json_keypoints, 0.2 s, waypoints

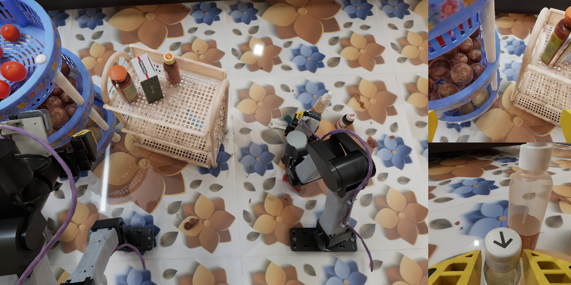R 391 -287 58, 89 -42 -19, -42 -91 1, 29. L 179 333 424, 83 10 -56, 13 -99 2, 93. Camera -26 23 987, 33 0 -94, 0 -100 0
{"right": {"points": [284.1, -236.3, 80.3, 401.1, -264.7, 57.7, 380.4, -308.7, 58.3]}, "left": {"points": [79.9, 321.3, 490.9, 186.3, 277.1, 425.3, 171.5, 389.0, 423.0]}}

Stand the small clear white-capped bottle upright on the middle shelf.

{"right": {"points": [282.3, -236.5, 88.0, 398.0, -267.1, 64.5, 379.4, -306.7, 65.1]}, "left": {"points": [79.7, 321.3, 490.7, 186.1, 277.0, 425.1, 171.3, 389.0, 422.9]}}
